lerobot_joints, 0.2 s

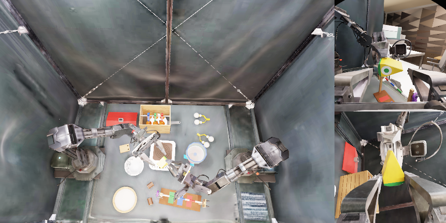R joints 30 -1 32 -106 63 50, -46 -9 291, 50 87 -2, 22 -10 97, 31. L joints 25 1 35 -107 74 121, -24 31 290, -70 -71 9, -70 70 14, 68. Camera -226 7 1233, 43 -1 -90, 2 -100 2
{"right_j1.pos": 30.1, "right_j2.pos": -0.6, "right_j3.pos": 31.9, "right_j4.pos": -106.3, "right_j5.pos": 63.3, "right_j6.pos": 50.0, "right_grip.pos": 45, "left_j1.pos": 25.1, "left_j2.pos": 1.2, "left_j3.pos": 34.6, "left_j4.pos": -106.8, "left_j5.pos": 74.4, "left_j6.pos": 120.5, "left_grip.pos": 99}

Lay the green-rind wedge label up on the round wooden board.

{"right_j1.pos": 30.1, "right_j2.pos": -0.5, "right_j3.pos": 31.9, "right_j4.pos": -106.3, "right_j5.pos": 63.3, "right_j6.pos": 50.0, "right_grip.pos": 23, "left_j1.pos": 23.5, "left_j2.pos": 0.9, "left_j3.pos": 34.8, "left_j4.pos": -107.9, "left_j5.pos": 72.8, "left_j6.pos": 121.0, "left_grip.pos": 100}
